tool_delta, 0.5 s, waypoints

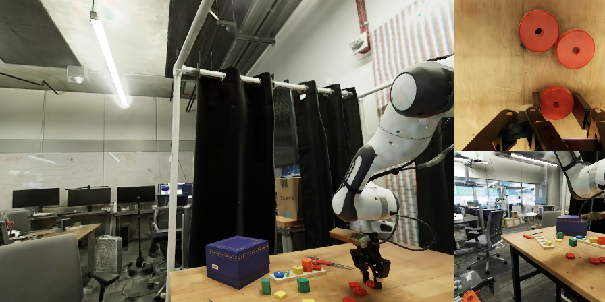R 467 357 795, -1 100 0, -25 0 97, 36. Camera 369, 1 -14 99, 100 5 0

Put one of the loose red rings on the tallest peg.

R505506441501500500464
